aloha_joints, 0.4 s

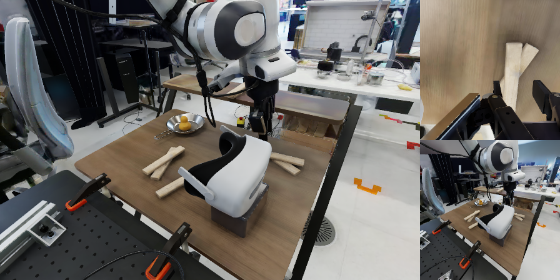R joints 6 39 -16 -104 8 150 67, 672 -124 95, 12 -12 -99, 98 19 10, 40. Camera 196 -318 404, 65 52 -55, 60 -80 -4
[0.108, 0.684, -0.282, -1.821, 0.145, 2.612, 1.162, 0.46]

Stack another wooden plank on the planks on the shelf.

[0.103, 0.704, -0.282, -1.796, 0.157, 2.614, 1.147, 0.46]
